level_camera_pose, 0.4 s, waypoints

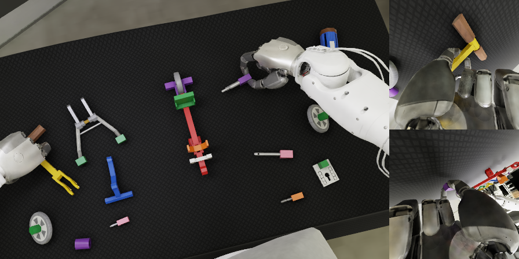R 137 898 377, -43 90 -10, 37 8 -93, 12, tips -39 -86 193, -38 -106 193, -20 -77 100, 0 -78 94, 18 -84 82. L -400 917 180, -23 92 32, 62 -12 78, 24, tips -43 80 193, -41 111 193, -22 77 101, -3 78 96, 16 84 85. Camera 940, 0 97 26, 100 0 0
R534725344457590490537508407012t500500500i500500500m500500500r500500500l500500500 L400729295477592532562488578024t500500500i500500500m500500500r500500500l500500500

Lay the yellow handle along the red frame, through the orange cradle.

R534725344457590490537508407000 L400730295477592532562488578023i500499500
